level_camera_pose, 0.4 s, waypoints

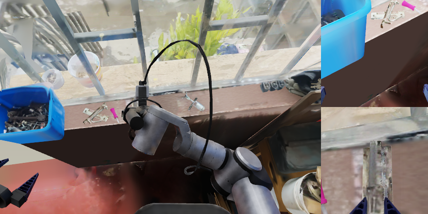R -102 808 325, -27 78 56, 96 26 10, 19. L -413 670 95, 31 59 74, 92 1 -39, 103. Camera 850, -1 92 39, 100 2 0
R475702331473578556596526510019 L397667274531559574592501461103

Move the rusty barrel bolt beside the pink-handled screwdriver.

R473704332477577559597521510000
